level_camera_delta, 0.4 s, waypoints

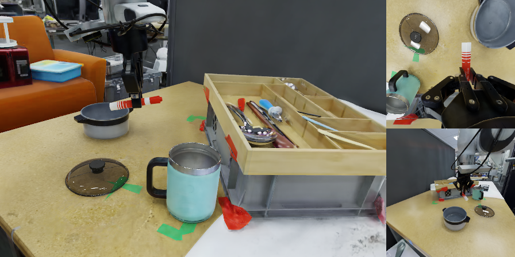R -113 219 584, 11 99 0, -4 0 100, 17. Camera 344, 3 43 90, 100 -8 0

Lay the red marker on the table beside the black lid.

R525585470499498523484
